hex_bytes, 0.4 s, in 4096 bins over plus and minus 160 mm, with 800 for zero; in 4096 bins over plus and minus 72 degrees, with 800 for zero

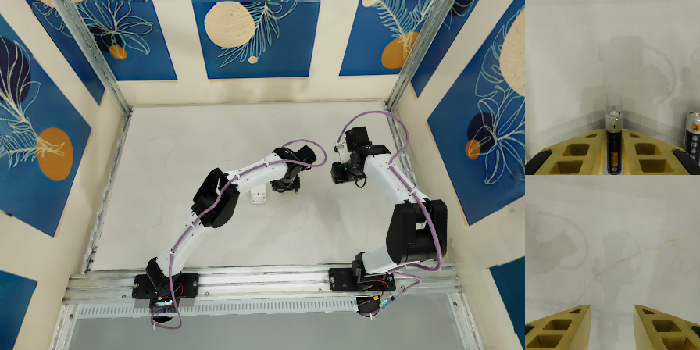R 264 850 504, -6 95 32, 98 0 19, 27. L 68 940 516, -2 97 25, 100 2 1, 9. Camera 956, -1 86 51, 100 1 0

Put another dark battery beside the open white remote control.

800800800800800800B208048077FD7FC7FC7F9B31
